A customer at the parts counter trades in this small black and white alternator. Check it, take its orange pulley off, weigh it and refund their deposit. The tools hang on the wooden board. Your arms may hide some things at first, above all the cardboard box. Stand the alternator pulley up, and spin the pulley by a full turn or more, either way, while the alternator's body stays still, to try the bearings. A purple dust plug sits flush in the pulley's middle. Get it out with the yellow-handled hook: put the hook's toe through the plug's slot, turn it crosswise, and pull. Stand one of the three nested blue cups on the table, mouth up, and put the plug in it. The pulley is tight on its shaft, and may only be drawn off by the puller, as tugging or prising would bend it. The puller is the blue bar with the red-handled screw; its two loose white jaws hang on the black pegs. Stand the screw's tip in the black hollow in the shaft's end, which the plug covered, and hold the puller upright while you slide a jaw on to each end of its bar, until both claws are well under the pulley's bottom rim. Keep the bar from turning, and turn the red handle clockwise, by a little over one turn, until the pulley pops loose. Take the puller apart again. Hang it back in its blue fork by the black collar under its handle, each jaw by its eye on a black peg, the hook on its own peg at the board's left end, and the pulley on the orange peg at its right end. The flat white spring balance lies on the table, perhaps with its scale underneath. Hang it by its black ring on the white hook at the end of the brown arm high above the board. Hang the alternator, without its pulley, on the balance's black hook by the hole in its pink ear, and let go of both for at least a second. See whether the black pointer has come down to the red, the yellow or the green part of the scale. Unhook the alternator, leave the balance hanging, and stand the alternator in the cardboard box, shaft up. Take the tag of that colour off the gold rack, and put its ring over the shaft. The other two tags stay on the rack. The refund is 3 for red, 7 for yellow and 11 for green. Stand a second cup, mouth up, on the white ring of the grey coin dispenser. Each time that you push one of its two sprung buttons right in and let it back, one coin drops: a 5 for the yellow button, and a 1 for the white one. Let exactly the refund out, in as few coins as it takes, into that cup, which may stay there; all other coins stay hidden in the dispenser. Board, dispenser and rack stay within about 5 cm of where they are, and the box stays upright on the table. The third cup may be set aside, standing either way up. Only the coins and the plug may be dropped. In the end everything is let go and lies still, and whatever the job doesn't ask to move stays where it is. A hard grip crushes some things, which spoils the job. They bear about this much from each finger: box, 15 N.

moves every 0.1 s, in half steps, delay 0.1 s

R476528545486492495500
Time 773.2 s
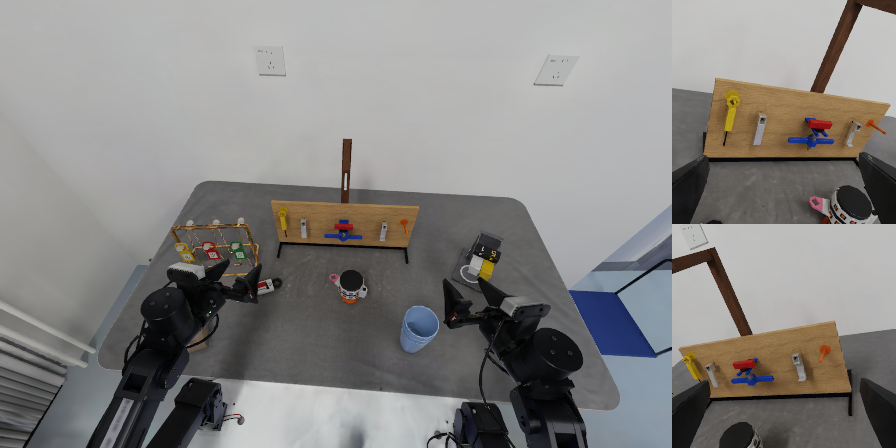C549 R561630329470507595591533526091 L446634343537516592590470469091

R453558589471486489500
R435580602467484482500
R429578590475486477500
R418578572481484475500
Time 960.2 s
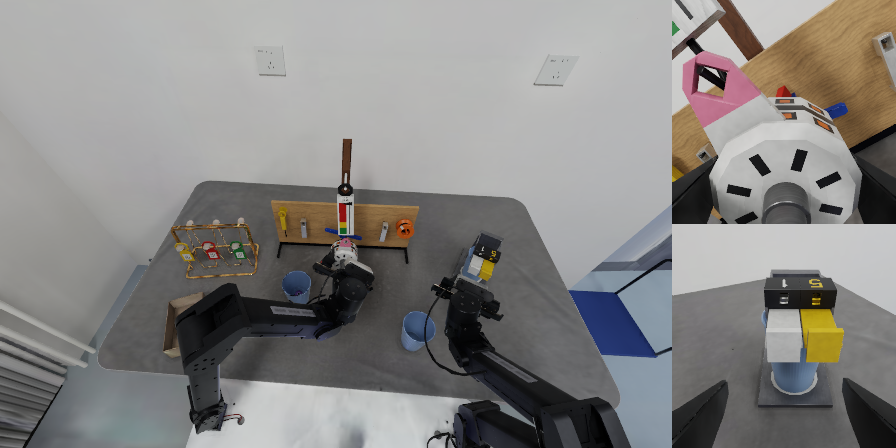C549 R588675355547525584587502451069 L502665373502512599584554491074

L496482502504496494490
L500492500
hold
hold
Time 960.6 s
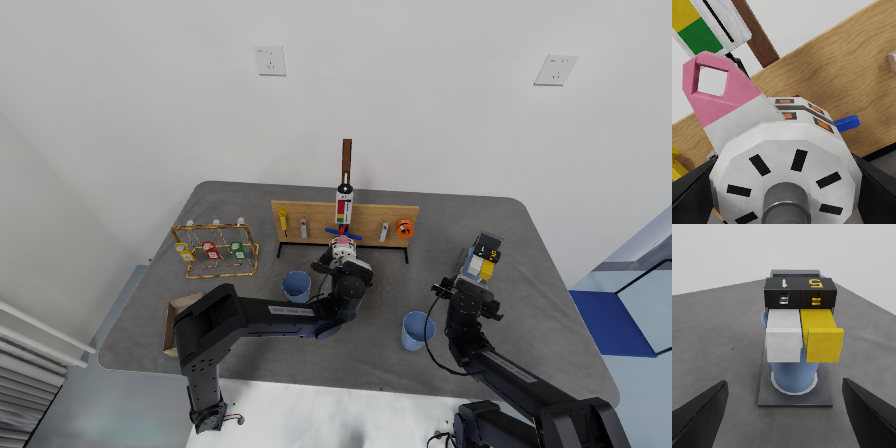C549 R588675355547525584587502451069 L501662373500510599586551495074

hold
hold
hold
hold
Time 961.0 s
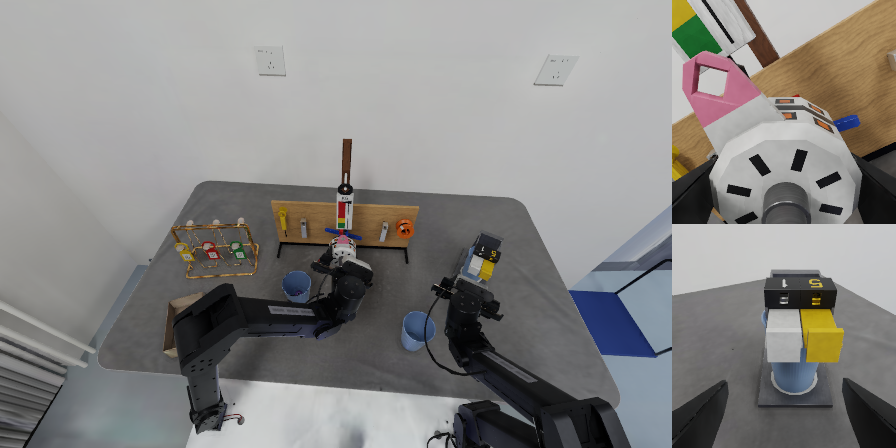C549 R588675355547525584587502451069 L501662373500510599586551495074

hold
hold
hold
hold
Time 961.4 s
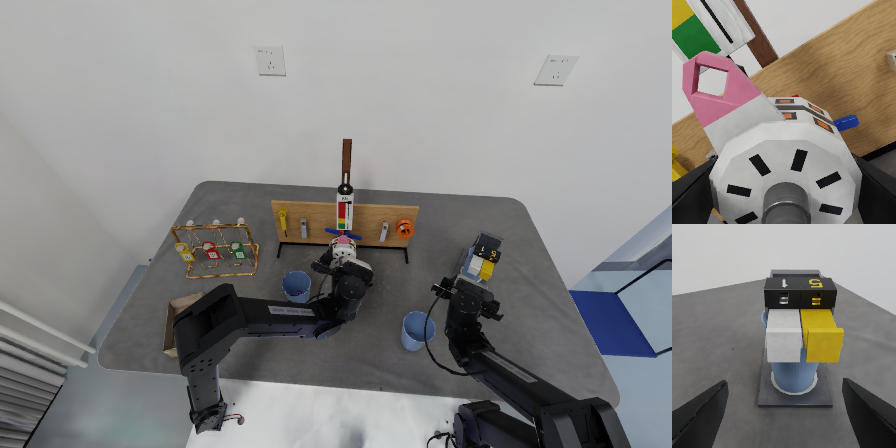C549 R588675355547525584587502451069 L502662373500510599586551495074

hold
hold
hold
hold
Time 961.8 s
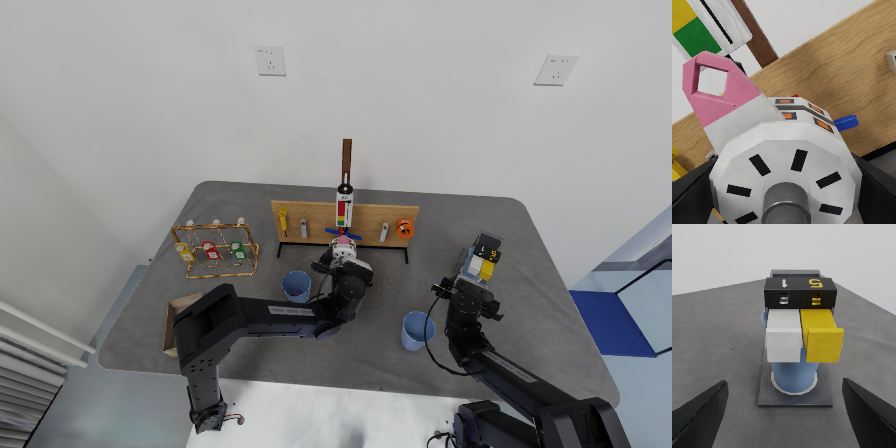C549 R588675355547525584587502451069 L502662373500510599586551494074

hold
hold
hold
hold
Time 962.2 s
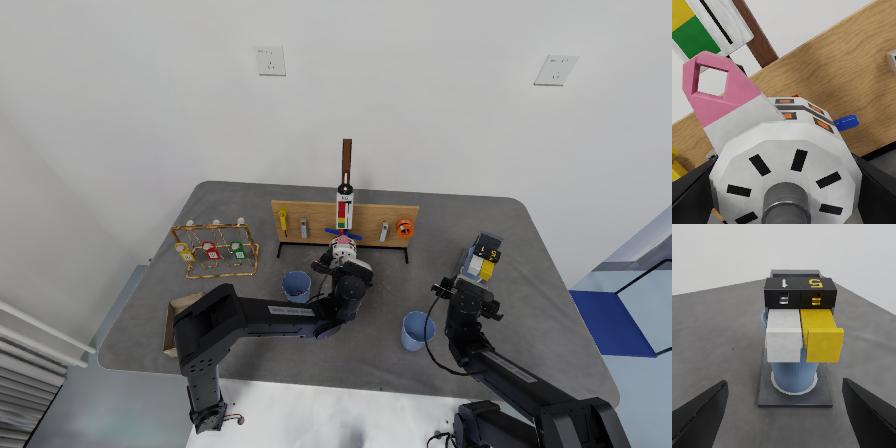C549 R588675355547525584587502451069 L502662373500510599586551494074

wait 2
L493498472500498498490
L485496445498498496490
L439508443487484483490
L392524460476470469490
L358534471468456460490
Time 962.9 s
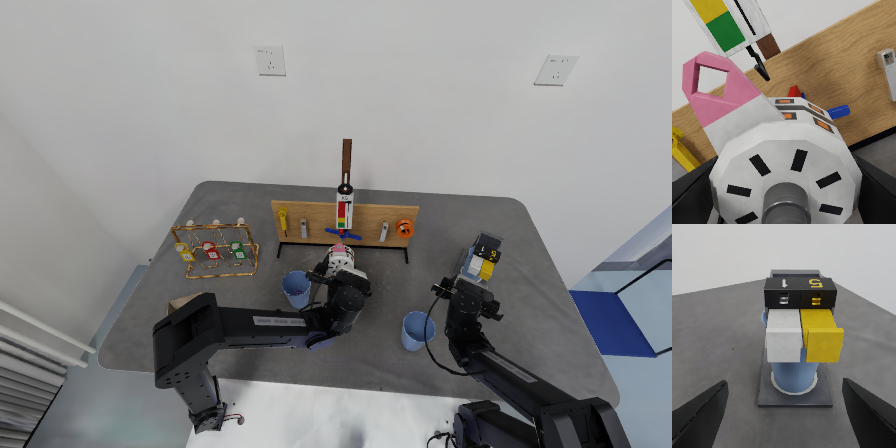C549 R588675355547525584587502451069 L500661365502513599589546492074

L350538472466450454490
L358536471467446452490
L368530471469446452490
L374524471473442451490
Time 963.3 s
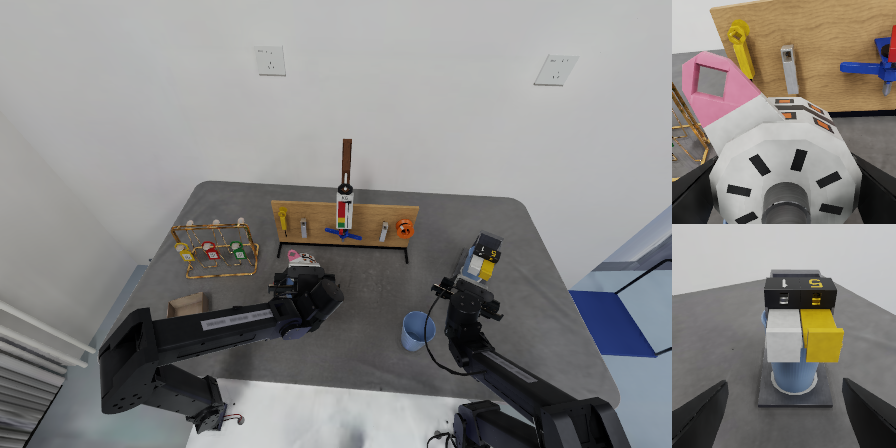C549 R588675355547525584587502451069 L474665361483536592598518511074

L378520470476440455490
L384518472478438457490
L388518472480438459490
L392518472482436461490
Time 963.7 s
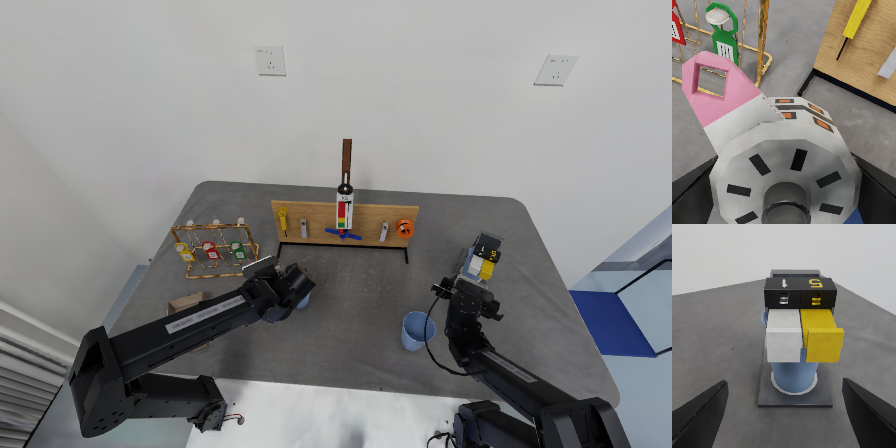C549 R588675355547525584587502451069 L451669356469562572586486550074

L396518471482436463490
L400518471482436465490
L404518471482434465490
L408520471484434467490
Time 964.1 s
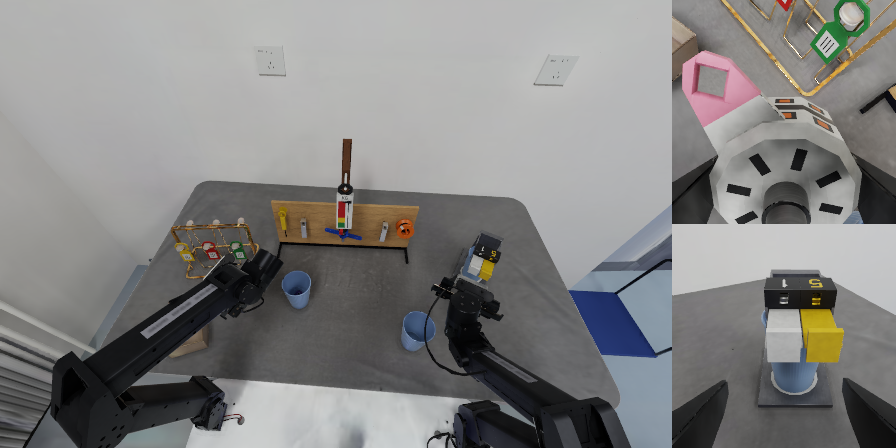C549 R588675355547525584587502451069 L432672353465579550551472581074

L412522471484434467490
L416526470484434469490
L418528470482434469490
L422530468482432469490
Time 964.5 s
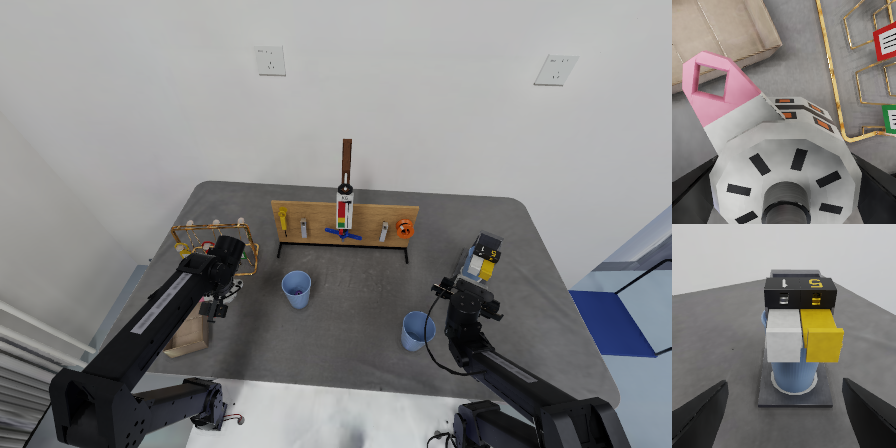C549 R588675355547525584587502451069 L415676349468590530505470595074

L426530466482432469490
L428534466484432469490
L432536466484432467490
L438536467482432467490
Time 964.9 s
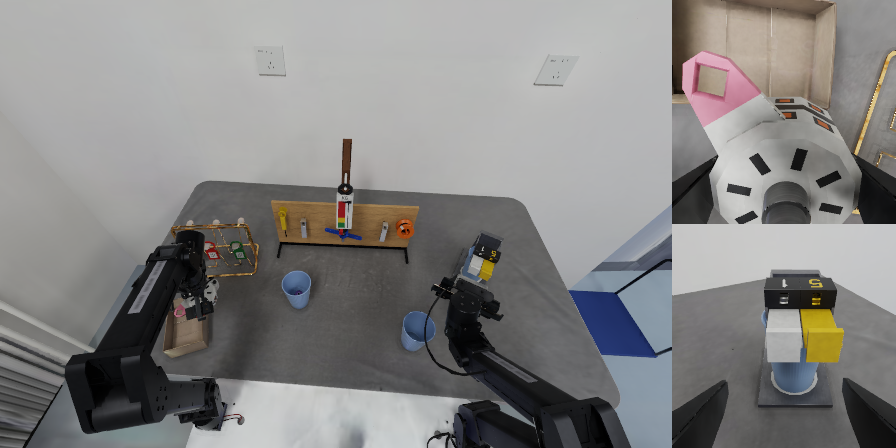C549 R588675355547525584587502451069 L400681345479597513457479588074

L444536467482434467490
L456534468485444473490
L466530470485454475490
L483522475487468481490
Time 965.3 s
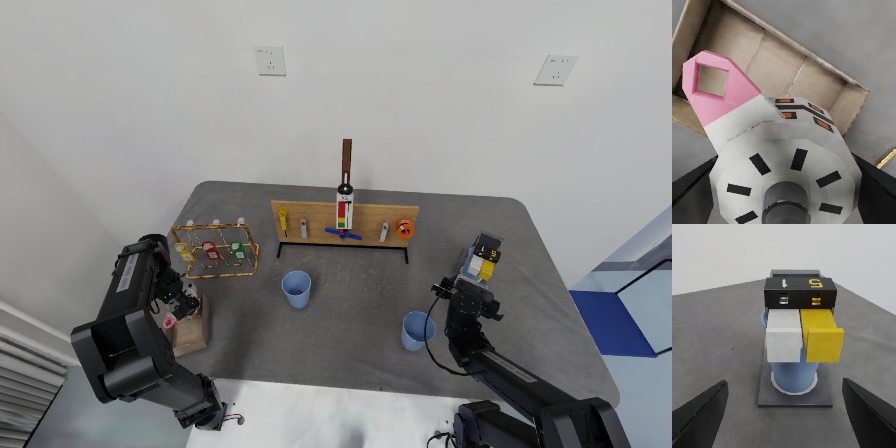C549 R588675355547525584587502451069 L388687342491600504426491566074

L495516476489480485490
L507510478489490489490
L511506479489496491490
L513506479490498493490
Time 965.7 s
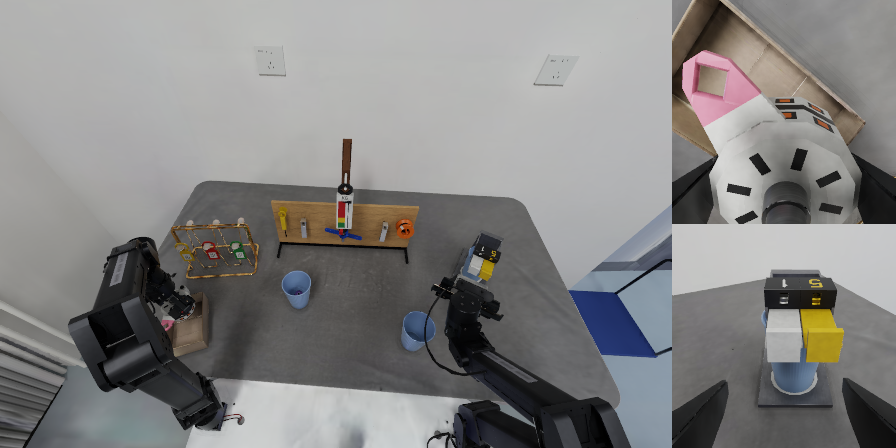C549 R588675355547525584587502451069 L384689341497600502416497554074

L513506477490500493490
L513506477490500493490
L513506479490500493490
L511506483492500494490
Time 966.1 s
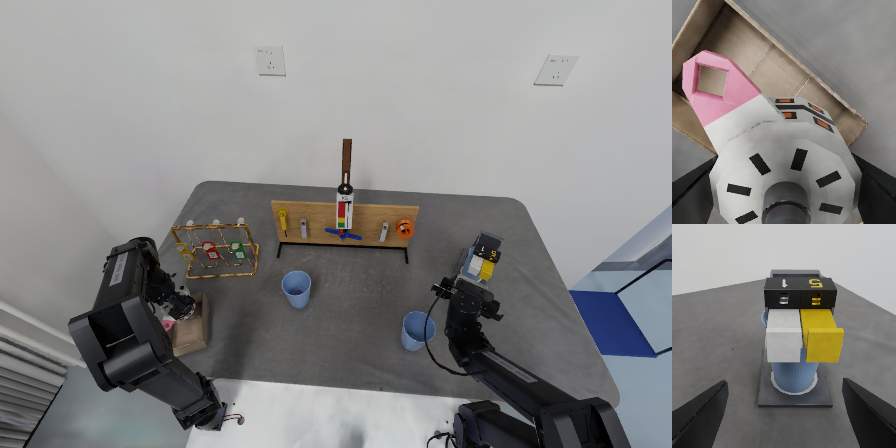C549 R588675355547525584587502451069 L385689340499600500416499554074

L507504490496500496490
L504502494
L504502496
hold
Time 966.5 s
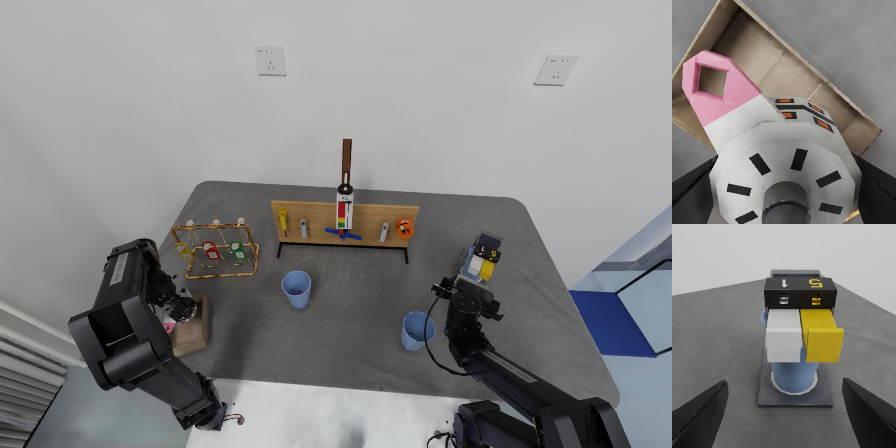C549 R588675355547525584587502451069 L386690339501600498416502554074

hold
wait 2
L498512498500502500490
L494524498500504500490
L494536500
